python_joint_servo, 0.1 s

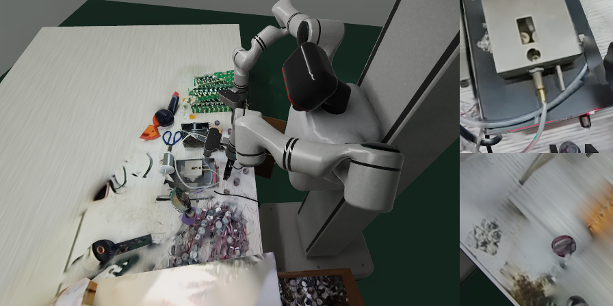R joints 8 63 -129 -97 -114 -61 158, 198 -391 20, 1 0 -100, 74 -68 0, 36. L joints -99 -124 160 55 104 60 -264, 261 -94 25, 17 -4 -98, -23 -97 0, 36. Camera 265 493 924, -2 -61 -79, -100 3 0
right.servo_j([0.139, 1.091, -2.253, -1.692, -1.992, -1.065, 2.749])
right.gripper.move(0.036)
left.servo_j([-1.733, -2.172, 2.786, 0.960, 1.815, 1.042, -4.604])
left.gripper.move(0.036)

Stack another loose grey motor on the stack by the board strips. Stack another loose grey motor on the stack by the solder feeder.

right.servo_j([0.149, 1.102, -2.256, -1.682, -1.997, -1.069, 2.754])
right.gripper.move(0.037)
left.servo_j([-1.728, -2.189, 2.787, 0.933, 1.813, 1.035, -4.589])
left.gripper.move(0.037)
